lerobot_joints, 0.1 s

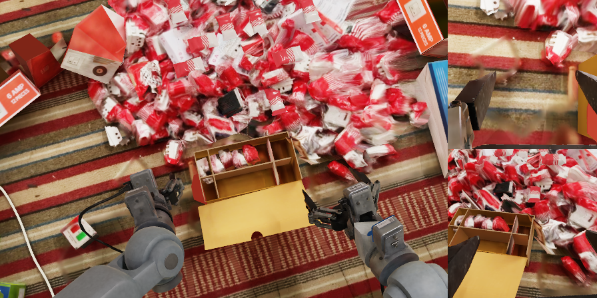R joints -114 73 27 124 13 -15 4, 302 -207 228, 81 12 -58, 13 -99 -1, 101. L joints 39 -49 47 -99 -83 1 -53, 425 116 110, 60 -7 -80, 4 -99 11, 76. Camera 139 50 1328, 24 -8 -97, -30 -95 0
{"right_j1.pos": -114.1, "right_j2.pos": 72.8, "right_j3.pos": 27.2, "right_j4.pos": 123.5, "right_j5.pos": 12.7, "right_j6.pos": -14.6, "right_j7.pos": 3.6, "right_grip.pos": 100, "left_j1.pos": 38.8, "left_j2.pos": -48.9, "left_j3.pos": 46.7, "left_j4.pos": -99.3, "left_j5.pos": -83.3, "left_j6.pos": 1.3, "left_j7.pos": -52.8, "left_grip.pos": 75}

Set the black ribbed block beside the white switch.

{"right_j1.pos": -114.1, "right_j2.pos": 72.8, "right_j3.pos": 27.2, "right_j4.pos": 123.5, "right_j5.pos": 12.7, "right_j6.pos": -14.6, "right_j7.pos": 3.6, "right_grip.pos": 100, "left_j1.pos": 35.6, "left_j2.pos": -58.4, "left_j3.pos": 47.5, "left_j4.pos": -93.0, "left_j5.pos": -82.1, "left_j6.pos": 4.0, "left_j7.pos": -55.5, "left_grip.pos": 75}
